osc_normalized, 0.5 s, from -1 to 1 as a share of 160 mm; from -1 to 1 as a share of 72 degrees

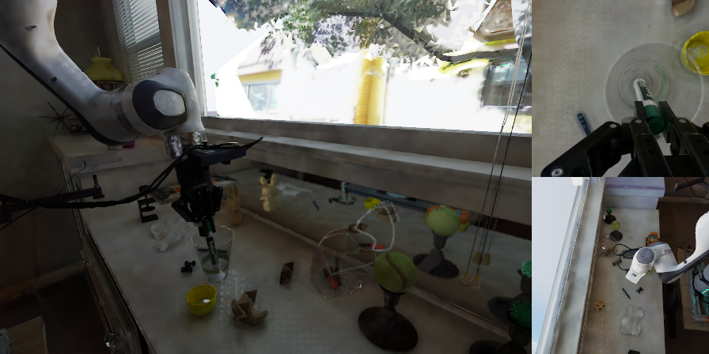R 454 47 119, 4 -20 -98, -96 -27 2, 18. Camera 208 -444 396, 63 72 -28, 75 -66 -2

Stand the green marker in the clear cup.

[0.001, 0.001, -0.002, 0.002, 0.002, -0.002, 0.29]
